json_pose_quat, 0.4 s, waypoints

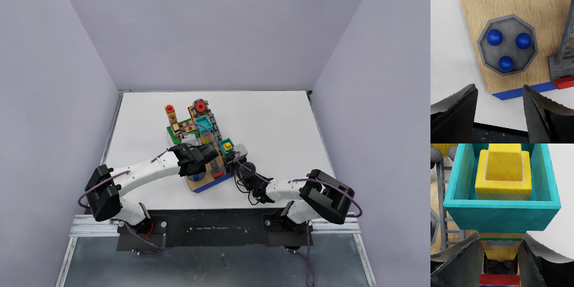R 264 -62 94, 88 44 -21, 45 -89 1, 31. L 201 98 122, 52 12 -84, 24 -97 1, 52. Camera -173 14 950, 51 -2 -86, -1 -100 1
{"right": {"position": [0.264, -0.062, 0.094], "rotation": [0.141, -0.757, -0.181, -0.612], "gripper": 0.031}, "left": {"position": [0.201, 0.098, 0.122], "rotation": [0.031, -0.953, -0.116, -0.278], "gripper": 0.052}}

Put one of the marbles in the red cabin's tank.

{"right": {"rotation": [0.140, -0.757, -0.181, -0.612], "gripper": 0.017}, "left": {"position": [0.195, 0.090, 0.098], "rotation": [0.032, -0.957, -0.119, -0.262], "gripper": 0.050}}
